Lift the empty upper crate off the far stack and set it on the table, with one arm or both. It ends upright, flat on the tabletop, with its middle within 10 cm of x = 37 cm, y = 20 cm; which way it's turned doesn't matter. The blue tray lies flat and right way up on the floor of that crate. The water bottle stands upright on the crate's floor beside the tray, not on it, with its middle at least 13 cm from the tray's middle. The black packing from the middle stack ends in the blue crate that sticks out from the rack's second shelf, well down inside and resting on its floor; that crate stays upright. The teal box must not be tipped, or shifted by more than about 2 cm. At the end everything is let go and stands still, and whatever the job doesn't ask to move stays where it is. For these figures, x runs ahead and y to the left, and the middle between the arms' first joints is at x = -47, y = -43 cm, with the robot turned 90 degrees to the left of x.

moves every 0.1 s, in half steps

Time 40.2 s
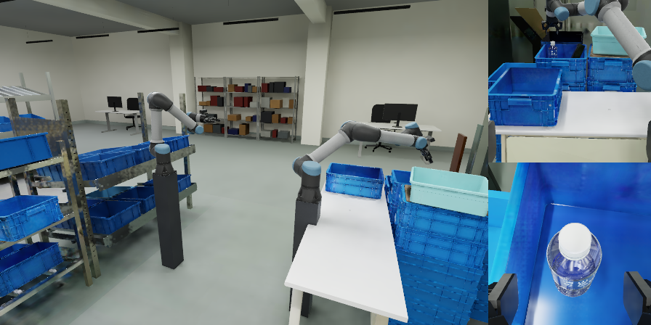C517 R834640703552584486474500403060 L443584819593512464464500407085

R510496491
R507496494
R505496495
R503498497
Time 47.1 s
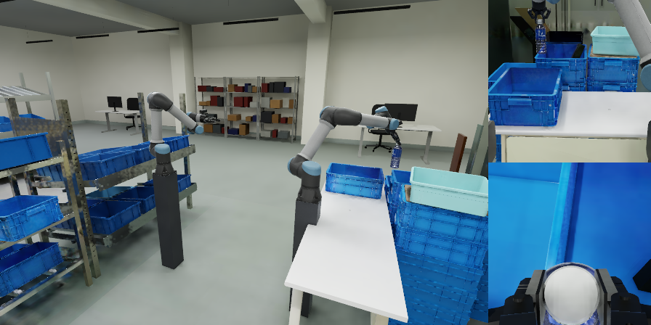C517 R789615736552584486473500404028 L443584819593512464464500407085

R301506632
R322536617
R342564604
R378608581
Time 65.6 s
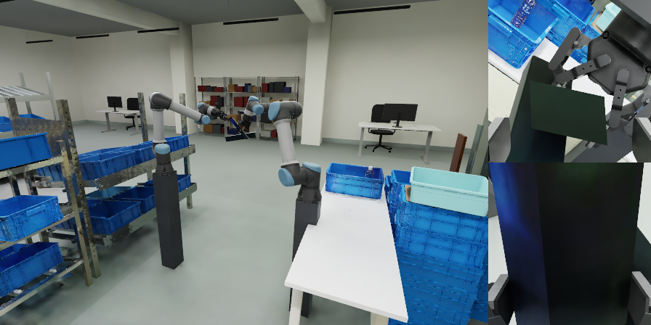C517 R493604795467593516563510577063 L468579817587532462486442420070

L576536465
L556526474
L541520484
L526514490500500500460
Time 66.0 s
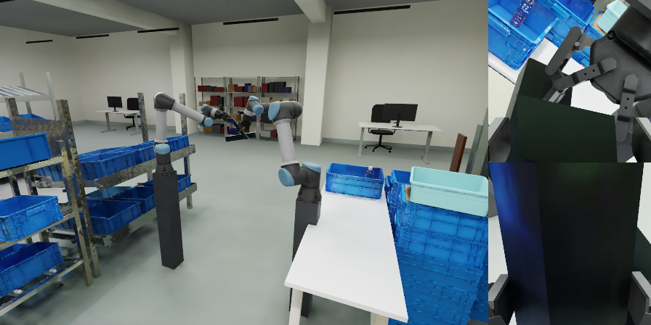C517 R493604795467593516563510577063 L475582813587532462486442420070

L515510494500500500460
L510508498500500500460
L506506499
L504504501498500500460
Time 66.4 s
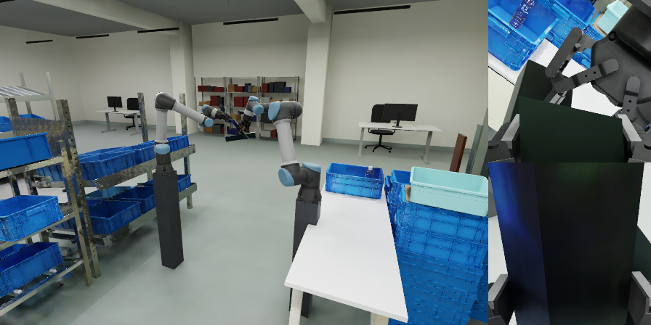C517 R493604795467593516563510577063 L477582813587532462486442420047

L504504499498500500460
L502504500498500500460
L502502500498500500460
L501502498500500500460
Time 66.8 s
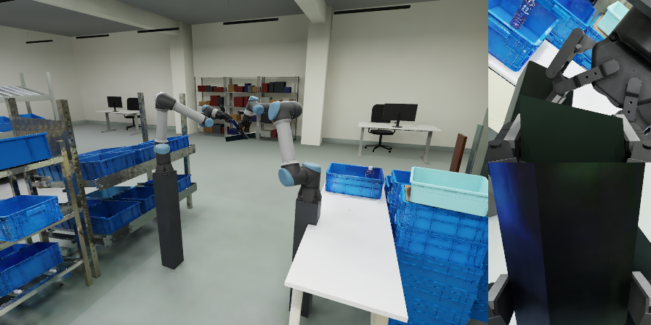C517 R493604795467593516564510577063 L477583813587532462486442420046

hold
hold
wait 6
R498498500500500500522
R498498500500500500522
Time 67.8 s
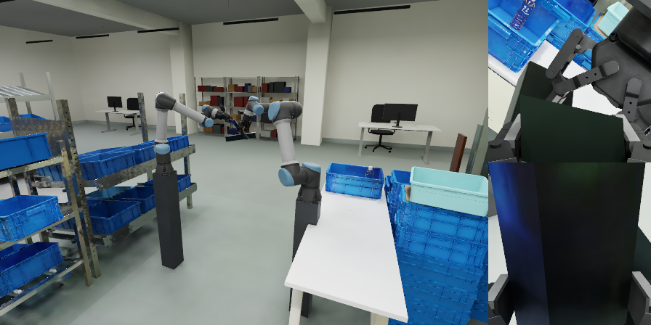C517 R493604795467593516564510577063 L477582813587532462486442420046

R501490498500500500522
R505480497500500500522
R517458492500500500519 L498504500
R528438487 L494504501501500504490
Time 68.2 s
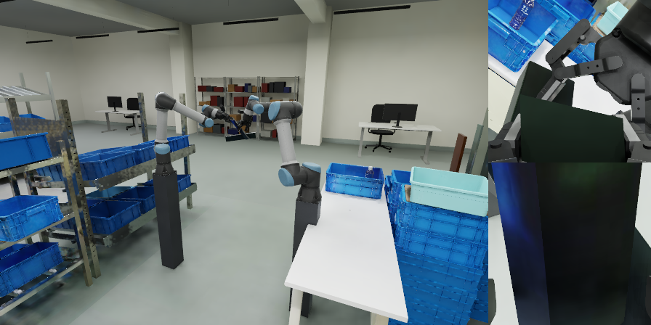C517 R494602794467593516564510577085 L477583812587532462486442420045

R550414476 L475502508503496512490
R568398467 L456502513505494519490
R593394457 L417498524508488533490
R609394449 L385496534511482547490
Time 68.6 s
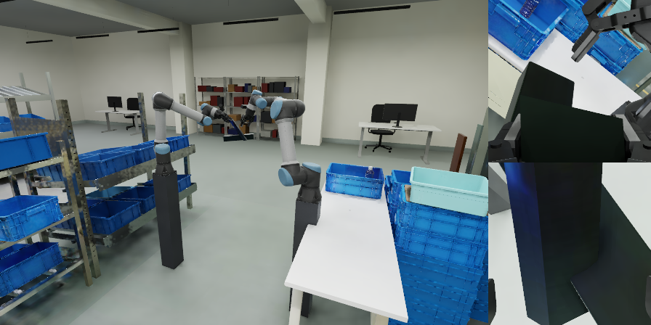C517 R501591791467593516564510577085 L473583813585539464492442419045

R613408448 L340496545517474564490
R609422449 L305494553521470577490
R589444458 L274494561525466588490
R570460467 L254492563527464596490
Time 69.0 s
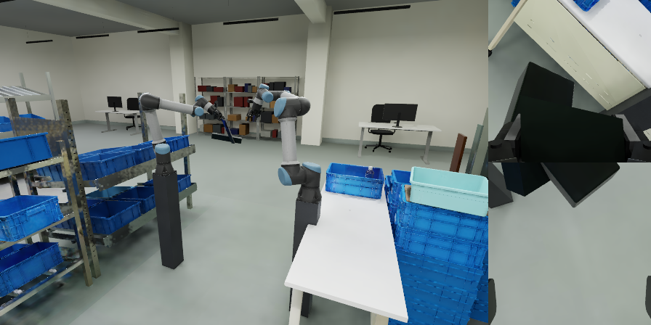C517 R514580785467593516564509577085 L453583819572565478518451415045

R546478477 L240490567528462600490
R529490485 L232488567528460600490
R517498492 L229484570525458597490
R509502494 L227480572524454589490
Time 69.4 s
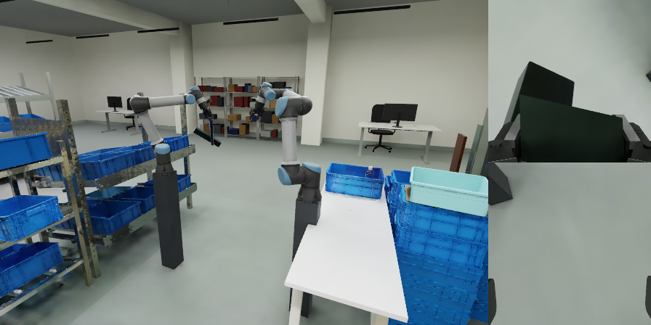C517 R518578783467593516564509577085 L422583827541591496548474416045

R505502497 L226474574516448576490
R503504497 L226472576514442565490
R503504497 L227470578507432548490
L227468580504426532490
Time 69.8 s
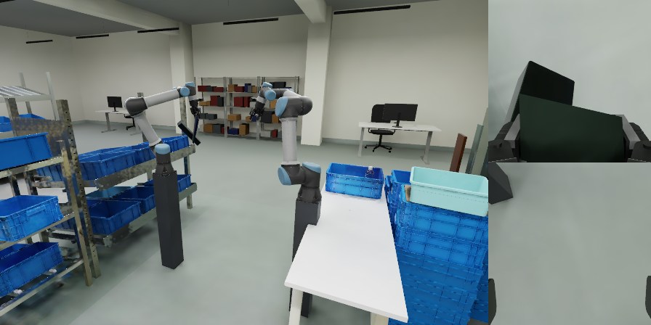C517 R518578783467593516564510577085 L390580837513599508571496430045

L225468572503418520490
L225468564500414510490
L221470547501410504490
L220472533500406502490
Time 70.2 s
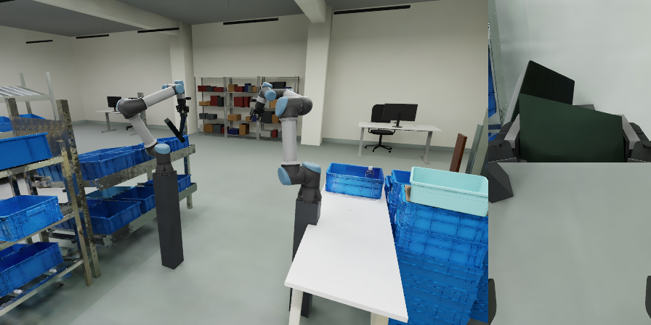C517 R519578783467593516564510577085 L358577846503599511591501458045

L220476508500404500490
L219478487500404500490
L223482460500402500490
L227484436502402500490
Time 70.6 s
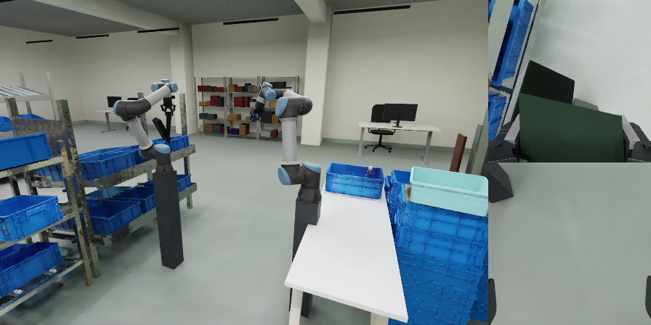C517 R519578783467593516564510577085 L324575846499599511600502497045

L235486410502402501490
L243488389502402501490
L255490364500402502490
L267492344500402500490
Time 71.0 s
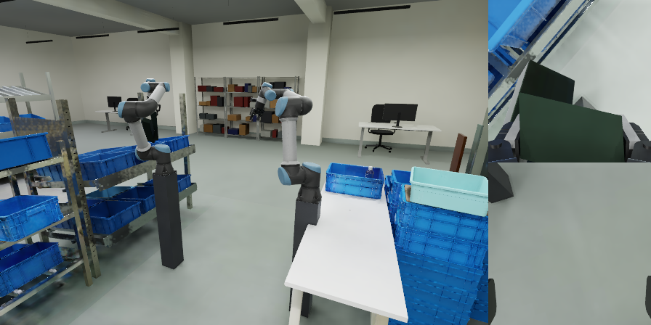C517 R519578783467593516564510577085 L293574834494599510593502536045

L286494321500400500490
L302496303500400500490
L325498285500400500490
L344498270500402500490
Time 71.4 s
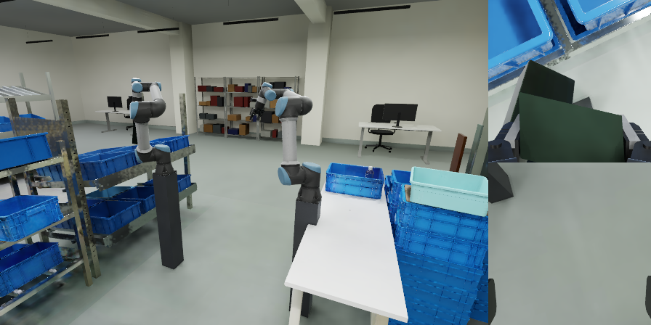C517 R519578783467593516564510577085 L271573816491599507574502567045

L369500254500402500490
L389500243500402502490
L415504234500402502490
L435508230500404502490
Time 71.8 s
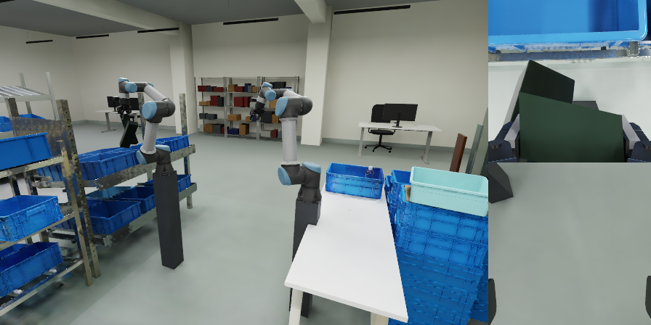C517 R518578783467593516564510577085 L254573783489599502537502593045

L456516225501404504490
L474522222501406506490
L482534222501410512490
L487542225501412520490
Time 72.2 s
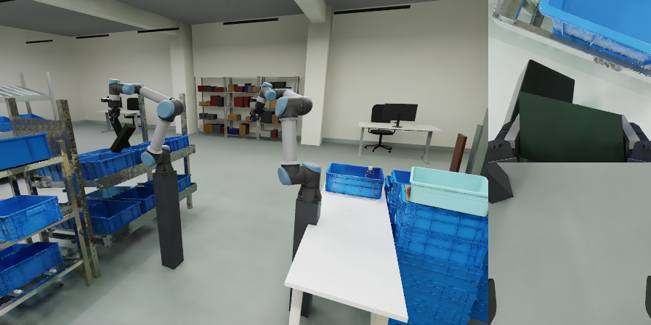C517 R518578783467593516564510577085 L249576750486599498499502600045

L482556231499418531490
L479566235498420542490
L473578241496426552490
L467586245494428559490
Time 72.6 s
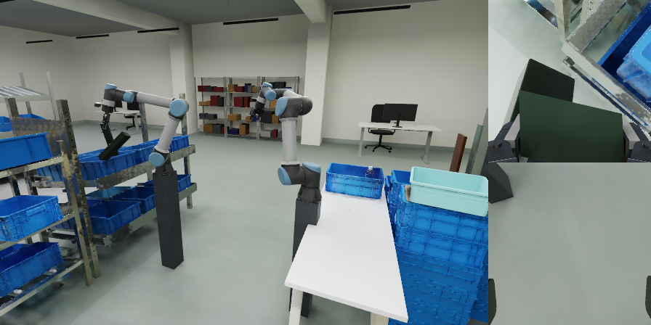C517 R518578783467593516564510577085 L245584719472596491466499594045

L466590247493430563490
L464592249492430568490
L467590259491434566490
L471586270491438564490
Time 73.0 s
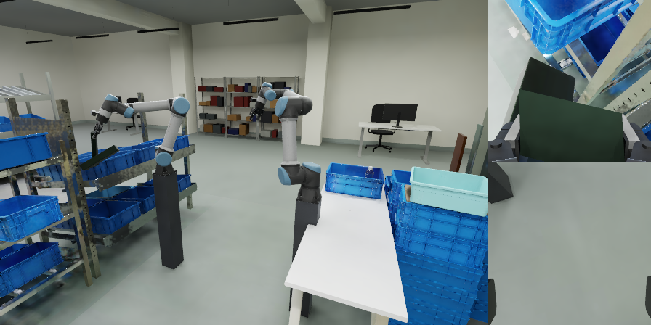C517 R518578783467593516564510577085 L239594689452585477442489581045

L477574302491446556490
L483564327493452549490
L489550369494464536490
L493538403496472528490
